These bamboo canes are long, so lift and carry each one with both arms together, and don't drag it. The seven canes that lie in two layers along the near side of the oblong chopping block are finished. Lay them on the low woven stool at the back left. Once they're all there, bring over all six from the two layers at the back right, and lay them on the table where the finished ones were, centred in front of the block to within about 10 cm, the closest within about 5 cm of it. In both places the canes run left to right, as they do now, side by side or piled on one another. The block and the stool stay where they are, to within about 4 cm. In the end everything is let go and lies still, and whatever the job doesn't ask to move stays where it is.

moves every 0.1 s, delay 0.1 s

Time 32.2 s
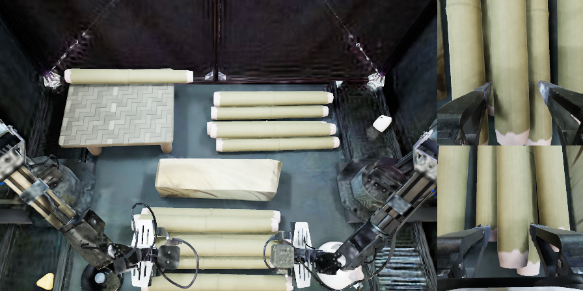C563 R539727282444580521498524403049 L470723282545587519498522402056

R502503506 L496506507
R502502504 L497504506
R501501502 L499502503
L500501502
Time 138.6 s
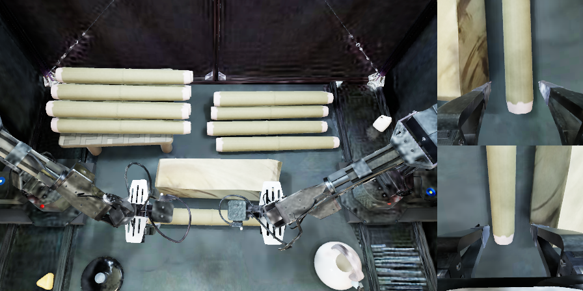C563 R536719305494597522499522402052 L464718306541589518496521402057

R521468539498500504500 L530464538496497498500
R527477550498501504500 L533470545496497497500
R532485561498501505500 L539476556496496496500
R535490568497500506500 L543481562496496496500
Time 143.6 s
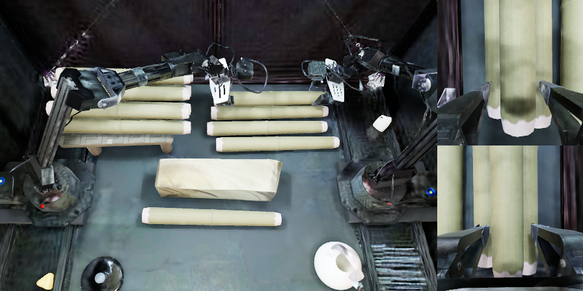C563 R583727406457590504503506400052 L515724404544590509504508400057

R499501497 L498507498
R499501498 L499504499
L500502499
hold
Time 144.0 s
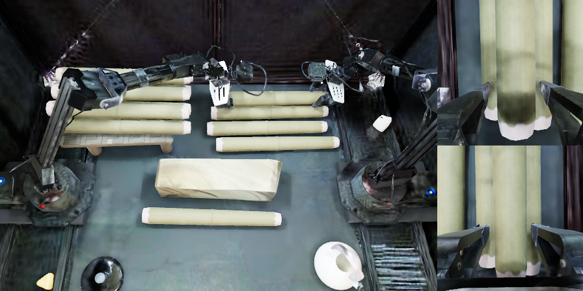C563 R583728405457590504503506400052 L515726403542590508504507400057

hold
hold
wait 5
R500500500500500499477 L500499500500500500472
R500500500500500499477 L500499500500500500472
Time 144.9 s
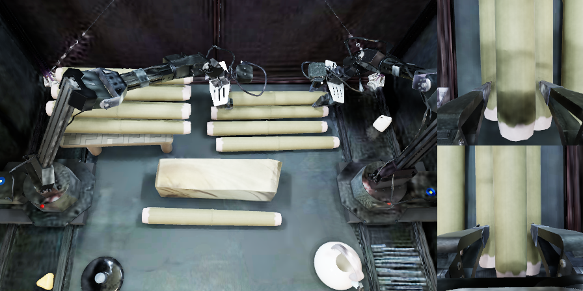C563 R583728405458590504503506400042 L515726403542590508504507400047

R500499500500500500487 L500500500500500500483
R500499500500499500488 L500499500500500500483
R500499500500499500488 L500500500500500500483
R500495501 L500495500
R500491500 L500491500
R499477499 L500478499
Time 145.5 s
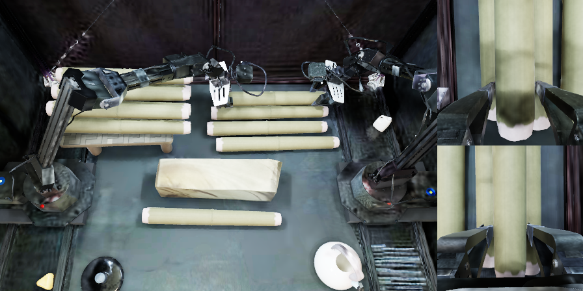C563 R583727405458591504503505400042 L515726403542590508504507400047

R499465499 L500464499
R496458487 L498453487
R495456476503500500490 L495450475503501498490
R491461455503500500490 L491455455503501498490
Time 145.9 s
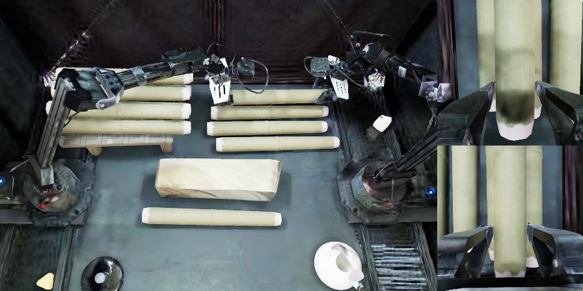C563 R582716400458591503503505400042 L514716399541591508504506400047

R488467439503501500490 L488459440503501499490
R485475429503501501490 L484467432503501499490
R483481425503501501490 L481473430503501498490
R479487426503500501490 L477479431503501498490
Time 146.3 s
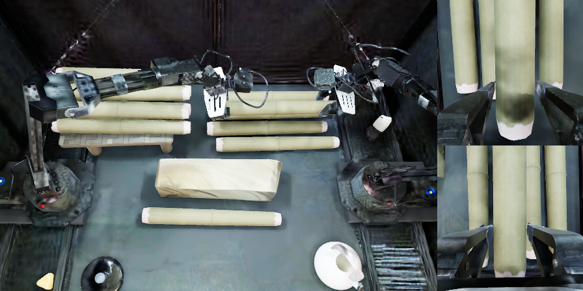C563 R578706380459591506502507400042 L510707379541591509503509400047

R475491428503500500490 L474484432503501498490
R475496437503500500490 L474488439503501498490
R476499444 L474491447503501498490
R477502452503499500490 L476494455502501498490
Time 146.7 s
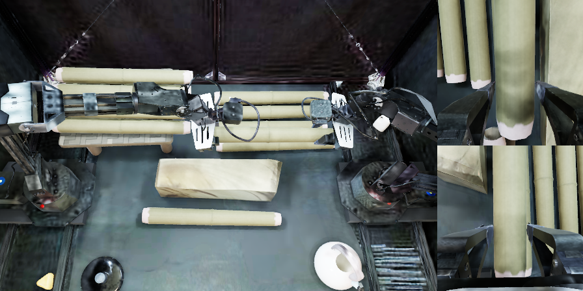C563 R569703352459591509500510400042 L501704353541591511501511401047

R478503456 L476495458502501498490
R476504458503499499490 L475498459502501498490
R475505459503499499490 L474500459
R470508453503500499490 L469502455502501499490
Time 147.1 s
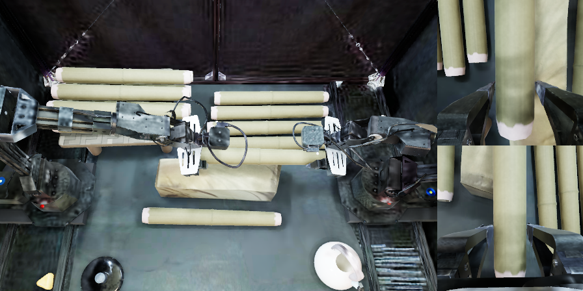C563 R562704335458590511498511401042 L493704337542590511501512401047

R466509449504499498490 L465504451503501499490
R460510443504499499490 L459508444503502500490
R457512439504499499490 L456510441502502500490
R456517439504499499490 L455515441502502500490
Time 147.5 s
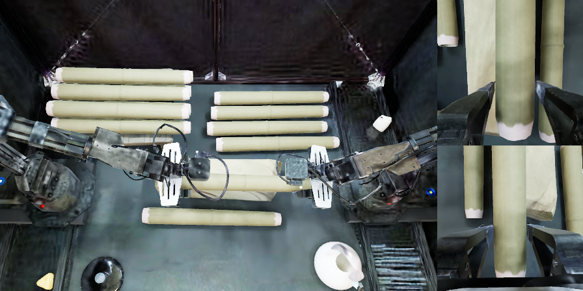C563 R550707315459590514497514401042 L481706317543589513500514401047

R456520440504499499490 L455520441502502500490
R460526447503498499490 L459527448502502500490
R465531452503498499490 L464531454502502500490
R474537466 L474537466502502501490
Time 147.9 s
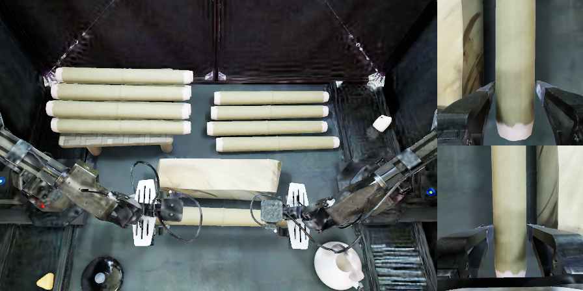C563 R536715296460590516497516401042 L468713297544589513501514401047

R481540475 L481543476502502501490
R489539487 L489544488502502501490
R494537494 L493542494502503501490
R497528499 L496534498502502502490
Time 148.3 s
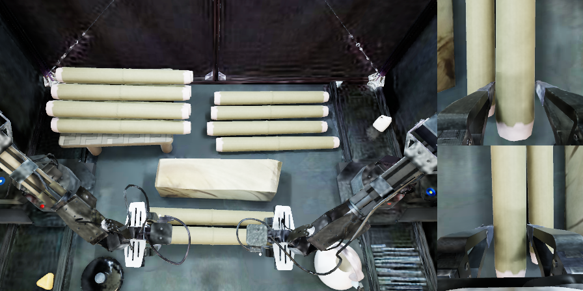C563 R533727290461590517497517401042 L464725291544589513501514401047

R498522502 L497527500502502501490
R499515502 L497520501502503501490
R498510502 L497515501501503501490
R498506502 L497511500501502502490
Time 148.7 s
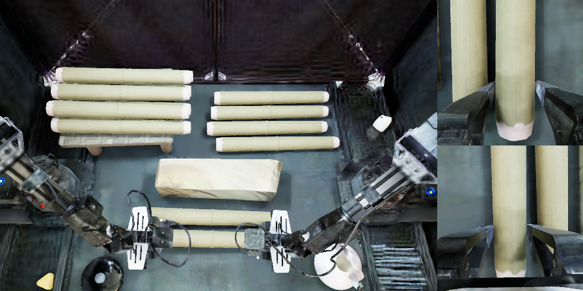C563 R532735289461590517497517401042 L464733291544589513501514401047

R499503502 L497508501502502502490
R499501503 L497506501502502501490
R499501502 L497506500
R499501502 L497506500502502501490
